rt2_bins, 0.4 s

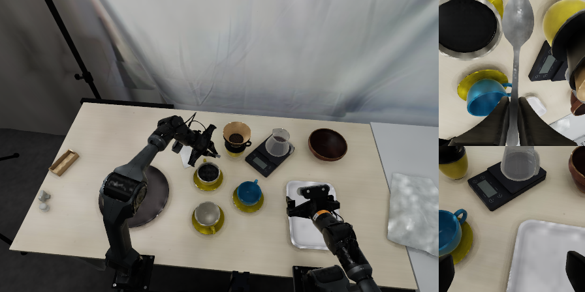R 234 -249 195, 72 17 -67, 23 -97 0, 99. L 389 69 185, 8 -54 -84, 84 -41 35, 7. Camera -137 15 1023, 56 3 -83, 8 -100 2

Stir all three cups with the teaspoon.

0 128 128 128 128 128 128 0 90 60 128 75 195 145 255
